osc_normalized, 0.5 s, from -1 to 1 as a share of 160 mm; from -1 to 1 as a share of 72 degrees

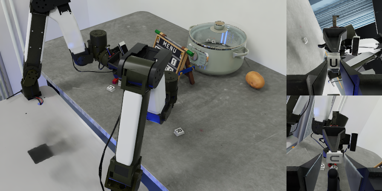R 258 7 139, -4 100 0, 94 3 34, 39. L 259 28 138, 3 -100 0, -34 -1 94, 21. Camera -263 -715 736, 49 62 -61, 78 -62 0

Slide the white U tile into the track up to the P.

[0.001, -0.133, -0.008, -0.002, 0.002, -0.002, 0.15, 0.006, 0.000, -0.002, 0.000, 0.000, 0.003, 0.80]
